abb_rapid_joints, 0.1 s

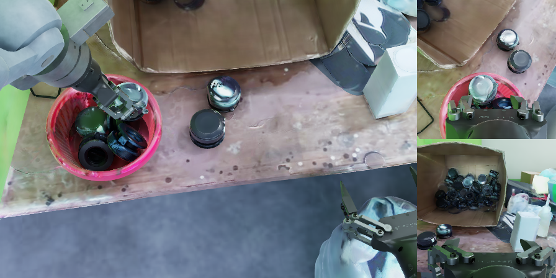R joints -98 81 34 127 9 -14 -5, 421 -219 151, 95 12 -28, 13 -99 0, 103. L joints -49 -56 105 -80 -90 37 21, 590 144 131, 19 -27 -94, -81 -58 0, 68. Camera 117 51 967, 42 -4 -90, -9 -100 0
T_ROB_R: MoveAbsJ [-97.5,80.6,34.5,127.1,8.8,-13.9,-4.8], vmax, fine, tool0;
T_ROB_R: g_MoveTo 103.2;
T_ROB_L: MoveAbsJ [-48.9,-56.2,105.1,-80.4,-90.2,36.9,21.1], vmax, fine, tool0;
T_ROB_L: g_MoveTo 68.4;

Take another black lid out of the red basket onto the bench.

T_ROB_L: MoveAbsJ [-47.1,-65.0,109.0,-67.7,-82.4,35.7,37.3], vmax, fine, tool0;
T_ROB_L: g_MoveTo 67.8;
